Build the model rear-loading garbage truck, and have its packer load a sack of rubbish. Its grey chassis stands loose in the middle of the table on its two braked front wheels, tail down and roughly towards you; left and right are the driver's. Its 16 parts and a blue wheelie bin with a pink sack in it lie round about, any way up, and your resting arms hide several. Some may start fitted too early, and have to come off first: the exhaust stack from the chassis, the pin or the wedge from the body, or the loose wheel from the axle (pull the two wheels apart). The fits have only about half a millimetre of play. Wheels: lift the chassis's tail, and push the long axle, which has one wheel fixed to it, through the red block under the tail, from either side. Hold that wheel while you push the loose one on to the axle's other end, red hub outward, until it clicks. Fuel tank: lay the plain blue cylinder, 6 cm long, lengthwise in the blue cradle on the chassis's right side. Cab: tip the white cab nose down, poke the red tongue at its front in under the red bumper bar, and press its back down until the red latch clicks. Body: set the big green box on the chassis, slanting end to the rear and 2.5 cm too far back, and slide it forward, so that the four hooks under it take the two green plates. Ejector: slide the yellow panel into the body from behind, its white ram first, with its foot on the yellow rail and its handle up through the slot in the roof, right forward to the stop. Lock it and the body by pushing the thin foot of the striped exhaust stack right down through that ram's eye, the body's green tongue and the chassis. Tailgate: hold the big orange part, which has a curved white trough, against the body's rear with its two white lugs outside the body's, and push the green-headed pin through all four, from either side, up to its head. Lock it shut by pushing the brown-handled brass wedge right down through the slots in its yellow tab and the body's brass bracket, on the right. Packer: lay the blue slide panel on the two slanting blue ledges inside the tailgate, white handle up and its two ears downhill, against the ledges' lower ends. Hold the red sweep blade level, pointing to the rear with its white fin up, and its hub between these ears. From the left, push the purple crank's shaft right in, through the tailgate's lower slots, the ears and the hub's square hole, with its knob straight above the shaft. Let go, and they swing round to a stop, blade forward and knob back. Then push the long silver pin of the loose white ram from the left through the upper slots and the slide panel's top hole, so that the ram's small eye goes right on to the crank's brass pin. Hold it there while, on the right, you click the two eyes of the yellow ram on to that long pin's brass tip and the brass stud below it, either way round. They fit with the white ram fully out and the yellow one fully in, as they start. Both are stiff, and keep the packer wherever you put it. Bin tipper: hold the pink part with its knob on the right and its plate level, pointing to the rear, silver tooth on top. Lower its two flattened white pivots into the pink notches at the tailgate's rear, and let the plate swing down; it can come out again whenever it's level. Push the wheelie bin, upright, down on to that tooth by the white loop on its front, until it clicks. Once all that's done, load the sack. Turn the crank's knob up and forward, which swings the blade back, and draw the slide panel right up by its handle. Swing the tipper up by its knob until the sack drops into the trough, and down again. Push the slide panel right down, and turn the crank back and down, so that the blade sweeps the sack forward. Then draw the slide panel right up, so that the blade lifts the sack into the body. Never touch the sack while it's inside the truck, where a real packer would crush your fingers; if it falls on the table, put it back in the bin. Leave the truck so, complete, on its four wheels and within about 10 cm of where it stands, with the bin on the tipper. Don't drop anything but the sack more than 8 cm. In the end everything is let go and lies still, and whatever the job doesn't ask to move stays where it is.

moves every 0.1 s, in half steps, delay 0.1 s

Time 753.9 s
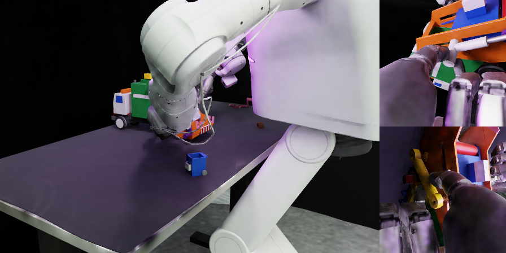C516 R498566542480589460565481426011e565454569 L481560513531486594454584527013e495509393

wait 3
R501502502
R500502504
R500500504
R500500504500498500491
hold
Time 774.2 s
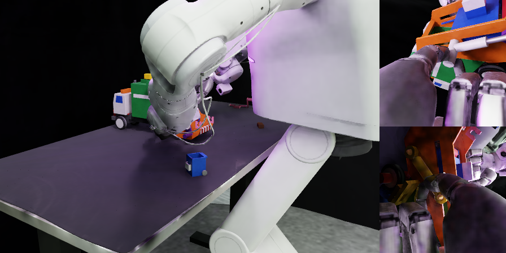C516 R497566541482572433587480455000e573466577 L481560514531486594454584528024e495509393

hold
hold
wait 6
R507500510 L499500492
R513502519502500499500 L495502485
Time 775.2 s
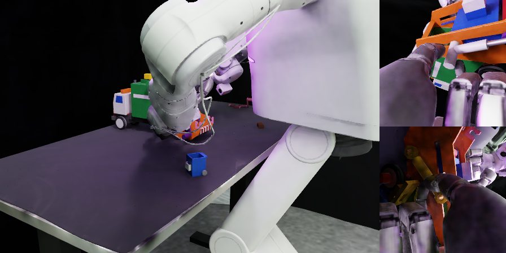C516 R497566541482572433587480455000e573466577 L480560513531486594454584527025e495509393

R515502524 L494504481
R517500523501500497500 L493504479
R512500517 L496502486
R515500509505496496500 L494498485497504503500
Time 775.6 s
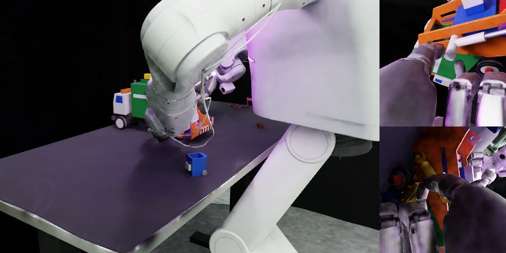C516 R500566545483573434587479455000e575464578 L479561509531486594454584527025e496507391

R523502507509492491500 L491496480496508506500
R525504507511492491500 L488494477496508506500
R525504507511492491500 L488494479496508506500
R518502505508494492500 L491496484497506503500
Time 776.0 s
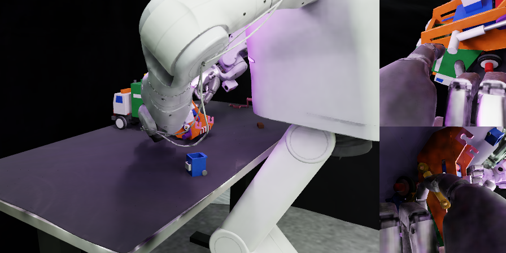C516 R506567546492578439588476459000e575461577 L477560505537490592452583528025e495504389

R519502505508494492500 L491494491496508506500
R526504504511492491500 L493488494493512510500
R526504504511490491500 L491486495493514510500
R524504505511490491500 L492486497493514510500
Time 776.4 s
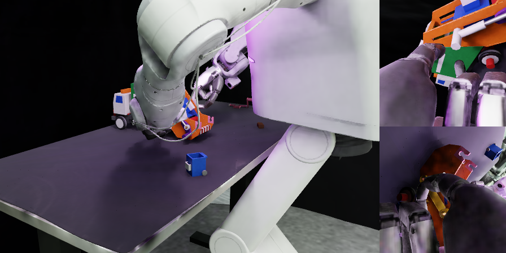C516 R510568547500582443589474462000e574457576 L476559503543496590450582528025e495502387

R518502505508494494500 L493490499494508507500
R517502503508494494500 L495490498496508506500
R524504505510492493500 L494488496495512509500
R526504504512492493500 L491488495493514510500
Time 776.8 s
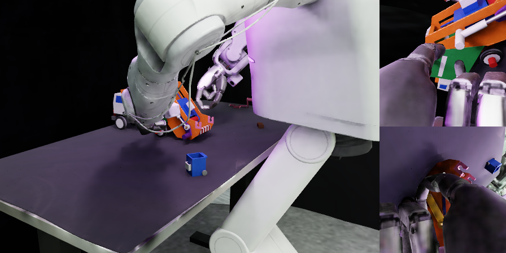C516 R516569548509586450589471466000e573453574 L475556503552503586447580529025e494500387

R526504504512492493500 L492488497493512510500
R519504505509492496500 L495488498497510508500
R520504506509492496500 L494488496496510506500
R524504505511492495500 L492488497494512507500
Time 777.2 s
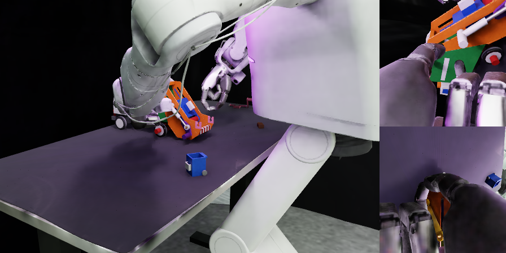C516 R521570549516589457590469469000e572450572 L474554502558509581445578530025e493498387

R526504504512490497500 L492488497493512510500
R526504504512490497500 L492488497493512510500
R522502506512492497500 L492488497495510509500
R522502506510492498500 L492488497495510509500
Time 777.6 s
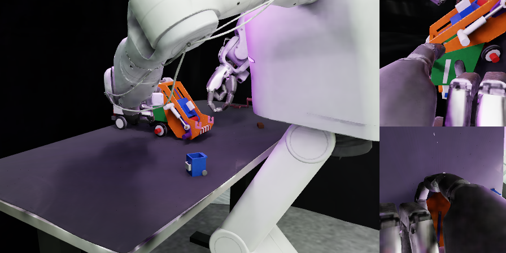C516 R527571549521592466591469473000e570447570 L472552501564517575443576532025e492496388

R524504505511492500500 L494488496494512507500
R524504505513492499500 L494488496495512509500
R524504505513490499500 L495488498495512509500
R524504505511490500500 L493488499494512507500
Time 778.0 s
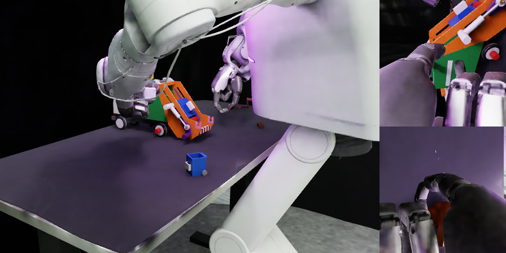C516 R532572550524594476593470477000e569445568 L471550500569524568441574534025e491494389

R526504504512492501500 L493488499495512509500
R526504504512492503500 L494488496495512509500
R526504504512492503500 L494488496495512509500
R524504505512492501500 L493488499495512509500
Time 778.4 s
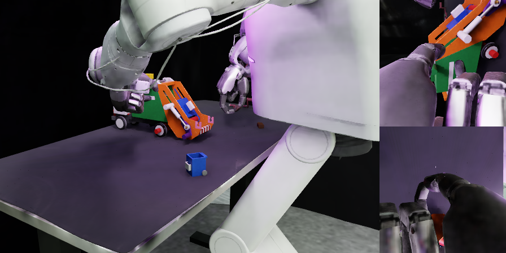C516 R538573551525596485594473480000e567443565 L470548500573530561440572536025e490493390

R524504505512490501500 L493488499494510507500
R524504505511490504500 L495488498495510509500
R526504504511492506500e495498493 L494488496493512510500
R526504504512492508500 L492486497493512510500
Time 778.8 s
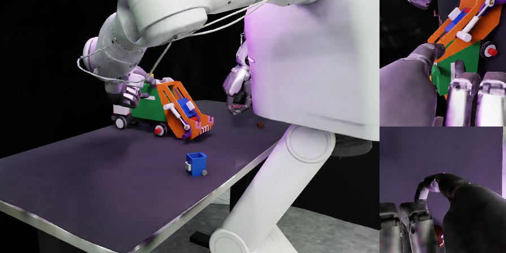C516 R544574552523597496596477485000e564442562 L468545499576539552439569538025e488492392

R526504504510492507500 L493486499495512509500
R526504504509494505500 L495488498494512507500
R524504505510494507500 L497494499497506503500
R521504504510494509500
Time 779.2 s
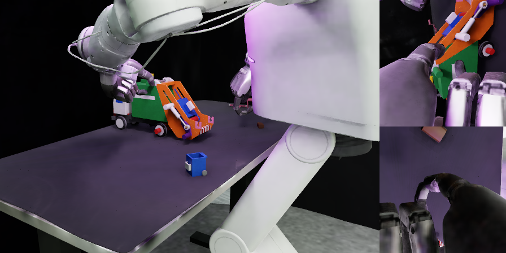C516 R549575552518598504598483489000e563443561 L467543498577544545438567540025e487491393

R521504502508494508500e509510516
R519502503507494506500e520510526
R517502503507496506500
R517504503505496507500
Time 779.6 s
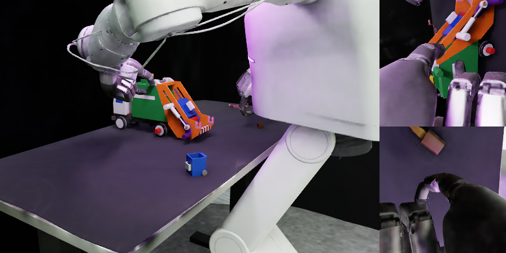C516 R553575553513599511599488493000e566445565 L467543498577544545438567540025e487491393

R512502501504498505500e523510527
R510502502504498505500e604514587
R510502502504498505500
R509500505502502505500
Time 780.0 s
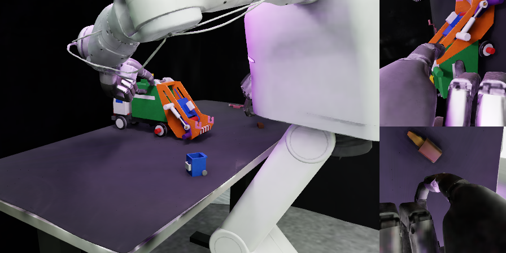C516 R556576553509598515600491496000e577448574 L467543498577544545438567540025e487491393

R508500503502500505500e588526546
R509502500504500505500e578526538
R509502500
R507500501502500504500
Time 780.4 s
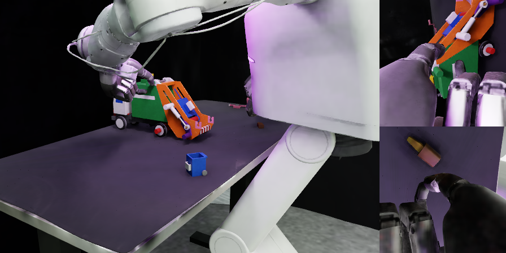C516 R558576553506598517600494496000e593453583 L467543498577544545438567540025e487491393

R505500502502498504500e546516515
R507502501502498504500
R507502501
R507502501503500501500e543518509
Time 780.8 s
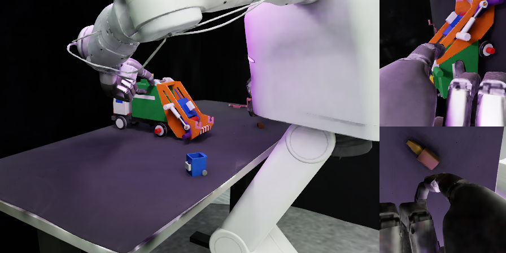C516 R559576554504598519600497498000e600456585 L467543498577544545438567540025e487491393

R507500501503498503500e556522512
R507502501
R507502501502500504500
R507502501503498503500e546520506
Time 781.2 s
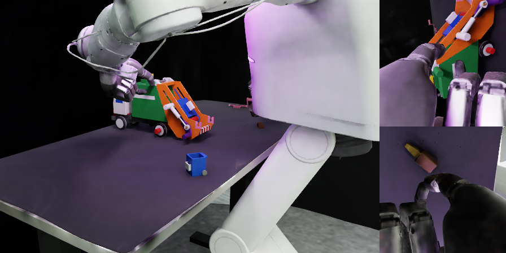C516 R561577554501598521600499499000e607459586 L467543498577544545438567540025e487491393

R504500500e559524505
hold
hold
hold
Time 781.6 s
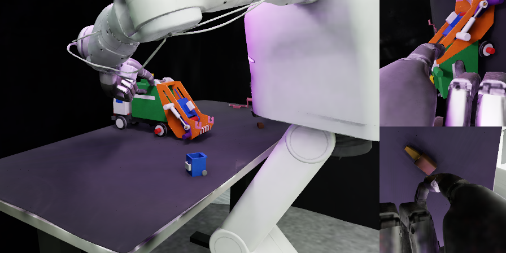C516 R561577554501598522600499500000e613461587 L467543498577544545438567540025e487491393

hold
R501504502501500502540
R501506502500500500540
R500506500498500501526e533520501
R498508501498500501506e539524500
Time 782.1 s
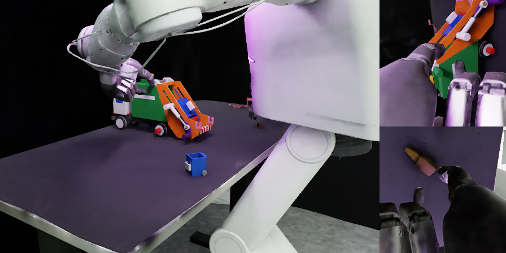C516 R561578554500598522600500501038e614462587 L467543498577544545438567540025e487491393

R502508504
R501504502
R500504500
R500506500e520516500
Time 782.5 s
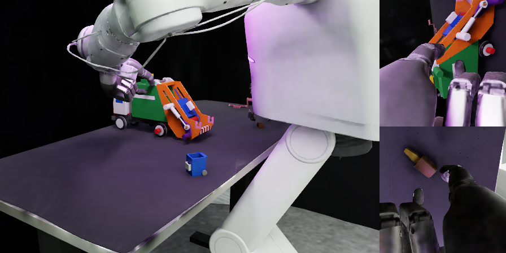C516 R561579554500598521600500500039e618465587 L467543498577544545438567540025e487491393

R499508503e523518498
R502508504499500498500
R501508502
R500504500
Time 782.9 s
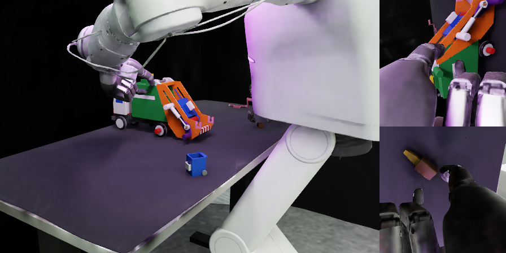C516 R561580555501598521600499501039e620467587 L467543498577544545438567540025e487491393

R500504500e513510499
R501506502e513512499
R503508503
R501508502
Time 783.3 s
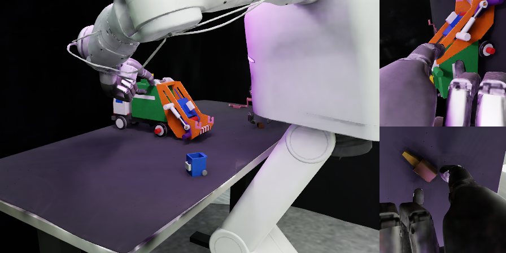C516 R561582555501598521600499500039e620469587 L467543498577544545438567540025e487491393

R499506503
hold
R500504500
R500506500e508512499
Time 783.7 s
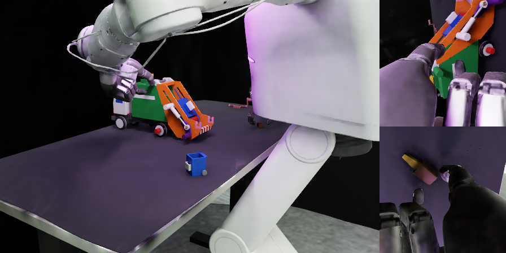C516 R561583555501598521600499500039e620470587 L467543498577544545438567540025e487491393

R499508503e509512500
R502508504
R501504502
R500502500
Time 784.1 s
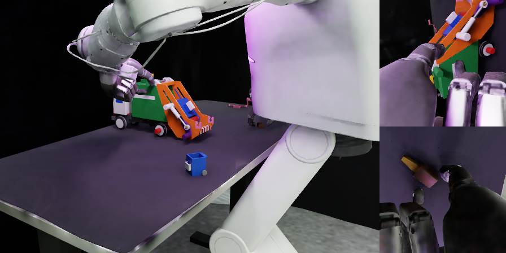C516 R561584555501598521600499500039e620471587 L467543498577544545438567540025e487491393

R500504500
R500504500
R499504503
R499504503
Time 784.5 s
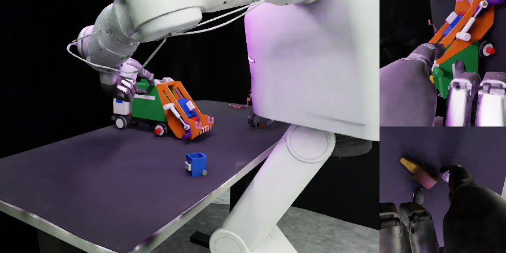C516 R561585556501598521600499500039e620471587 L467543498577544545438567540025e487491393

R500504500e508508499
R500504500e508508499
R502506504
R499506503
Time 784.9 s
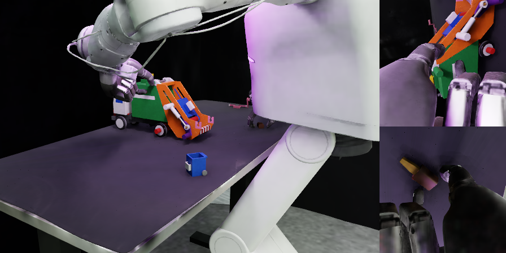C516 R561586556501598521600499500039e620472587 L467543498577544545438567540025e487491393

R500502500
R500500500
R500500500
hold
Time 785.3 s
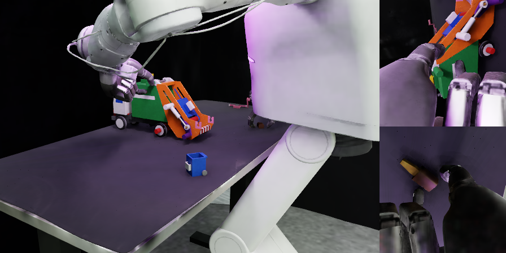C516 R561585556501598521600499500039e620472587 L467543498577544545438567540025e487491393

hold
hold
hold
R500500500500500500460
R500500500500500500460
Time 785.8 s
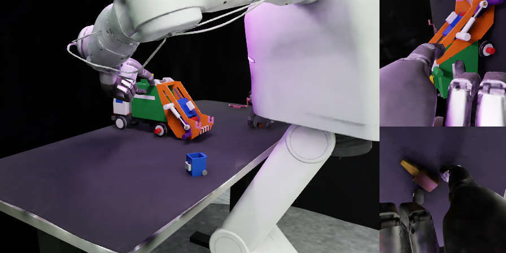C516 R561586556501598521600499500016e621472587 L467543498577544545438567540025e487491393

R500500500500500500486
R500500500500500500486
R500500500500500500486
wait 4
R500480500
R500460500
R478456501489504505490
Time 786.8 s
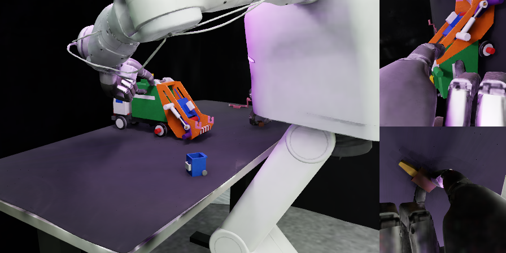C516 R562581556501598521600499501016e624471586 L467543498577544545438567540025e487491393

R459460501475508509490
R461474502477506508490
R470486500483504505490
R473492499484504503490
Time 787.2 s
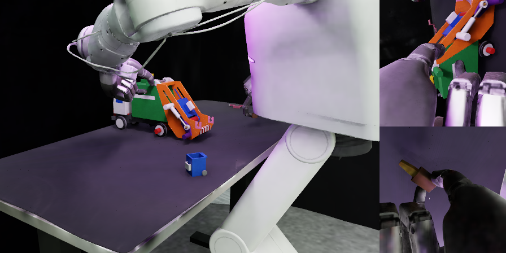C516 R554576556496600505600504496016e628469585 L467543498577544545438567540025e487491393

R473492499485504505490
R484494498490502502490
R485496500488502503490
R476494500485504505490
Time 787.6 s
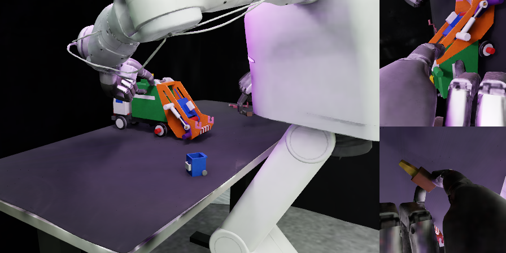C516 R549574556494600495600506493016e626469586 L467543498577544545438567540025e487491393

R473492499485504505490
R475492498485504505490
R484494498490502502490
R484494498490502502490
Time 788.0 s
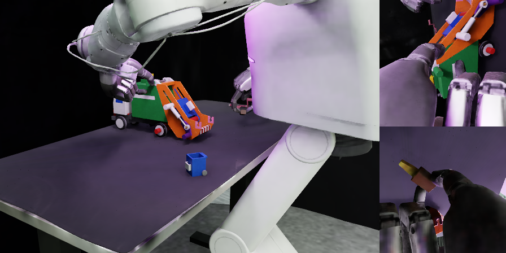C516 R545573555491598485599508489016e624470586 L467543498577544545438567540025e487491393

R478494499485504505490
R475492498485504505490
R475492498485504505490
R484496498490502502490
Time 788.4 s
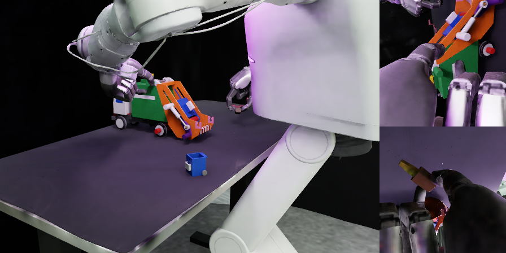C516 R539571555486596474598510484016e621470587 L467543498577544545438567540025e487491393

R484496498490502502490
R476492500485504505490
R473492499483504505490
R475492498485504505490
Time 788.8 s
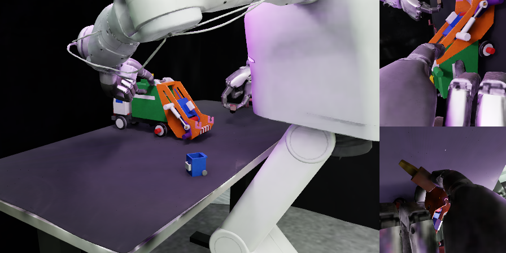C516 R535570555483592465598511481016e618471587 L467543498577544545438567540025e487491393

R486496498490502502490
R484496498490502502490
R478492499486504504490
R475492498485504505490
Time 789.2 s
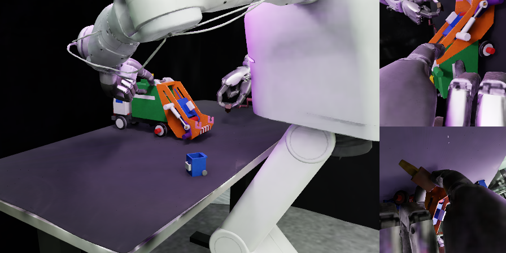C516 R530568555480588457597511477016e615472587 L467543498577544545438567540025e487491393

R473492499483504505490
R483496497488502503490
R485496496490502502490
R478494499486504504490
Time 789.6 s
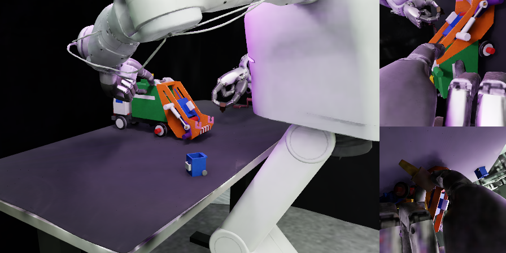C516 R526567555476583449596511473016e612474588 L467543498577544545438567540025e487491393

R473492499485504505490
R475492498483504505490
R486496498490502502490
R486496498490502502490
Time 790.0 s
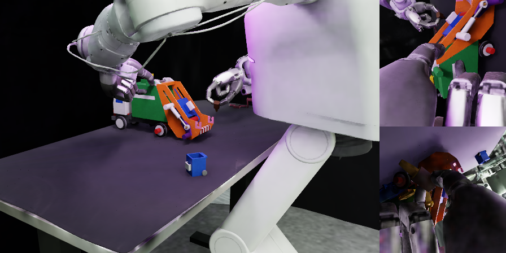C516 R521566554472576442594511469016e609477588 L467543498577544545438567540025e487491393

R475492498485502505490
R472494497485504505490
R474494496485504505490
R486496498490502502490
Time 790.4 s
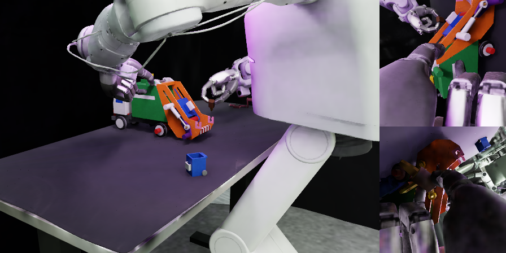C516 R516564554468569435593511466016e607479587 L467543498577544545438567540025e487491393

R486496498490502502490
R478492499485504505490
R475492498483504505490
R474494496484504503490
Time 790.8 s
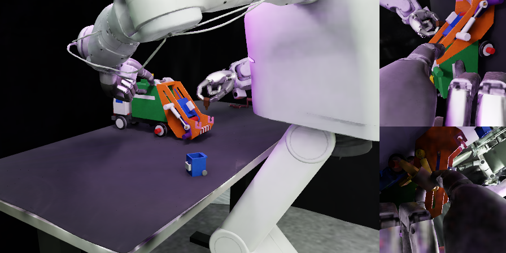C516 R511562554463560429592510461016e604483587 L467543498577544546438567540025e487491393

R485496496490502502490
R485496496490502502490e503524497
R478494499485504505490e502532495
R478496499482504504490
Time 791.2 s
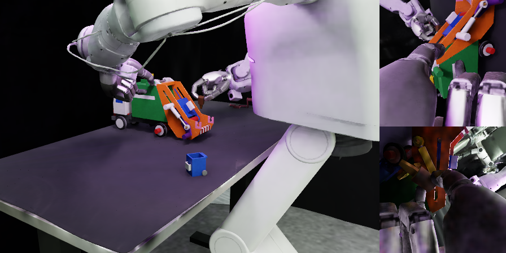C516 R507561554460552425590509458016e603487586 L467543498577544546438567540025e487491393

R474492496484502503490
R483494497490500502490
R483496497489502505490e501526493
R478494499485504505490e502534490
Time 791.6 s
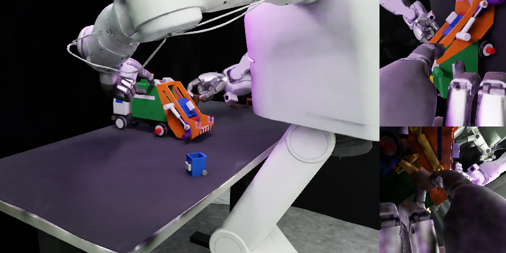C516 R502559554457543421589507455016e601492585 L467543498577544546438567540025e487491393

R479496496484504503490
R476492495485504505490
R485496496490502502490
R487498495490502502490
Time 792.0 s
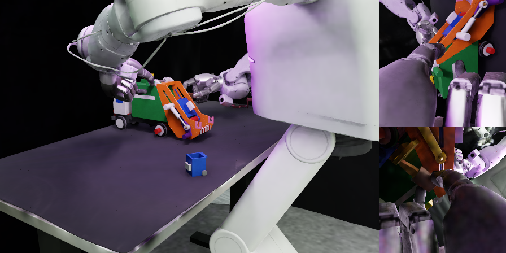C516 R497558553454534418588504452016e600497583 L467543498577544546438567540025e487491393

R482496495488502503490e503532488
R482496493490502502490e503532488
R485500496492502501490
R487498495492502501490
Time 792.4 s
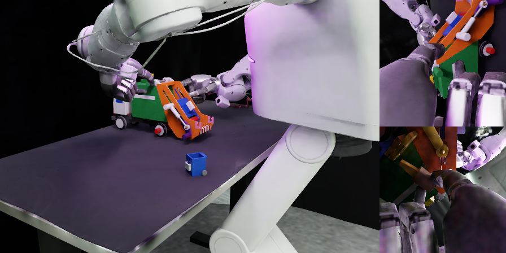C516 R493557553451527417586503450016e599502581 L467543498577544546438567540025e487491393

R487496495492502501490
R488498497493500503490
R492498497495500502490e506526489
R497502493
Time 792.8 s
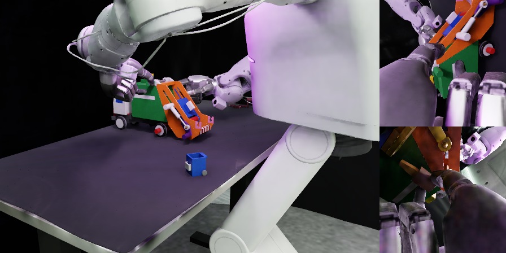C516 R491557552450522416586502449016e598505579 L467543498577544546438567540025e487491393

R496502491
R496502491
R496502491
R497502493e509520490
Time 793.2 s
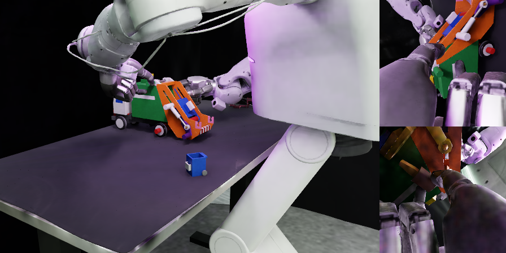C516 R490557551450522416586501449016e598507578 L467543498577544546438567540025e487491393

R497502493e510524489
R499506492
R497504493
R495502493
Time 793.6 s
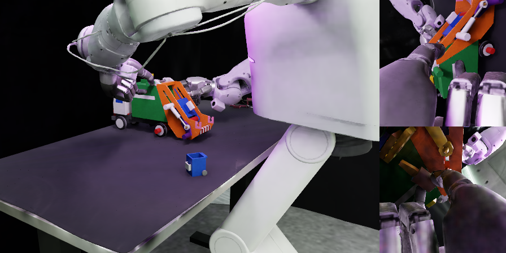C516 R489557550450521416586501449016e600510576 L467543498577544546438567540025e487491393

R497502493
R497502493e505516491
R497502493e506518489
R497504493
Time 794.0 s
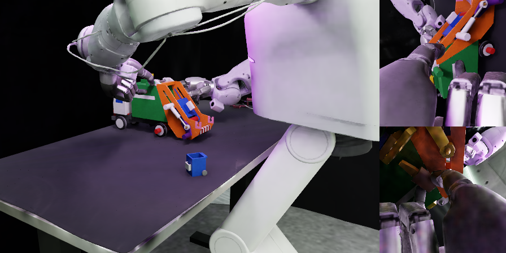C516 R488558548449522416586501449016e599511575 L467543498577544546438567540025e487491393

R498502495
hold
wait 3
R499502498497498497490
R499506498496498495490
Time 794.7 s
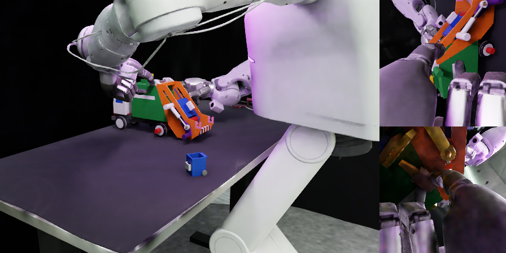C516 R488558548450521416586500449016e599512575 L467543498577544546438567540025e487491393

R499506498496498495490
R499504498496496495490
hold
Re507508495
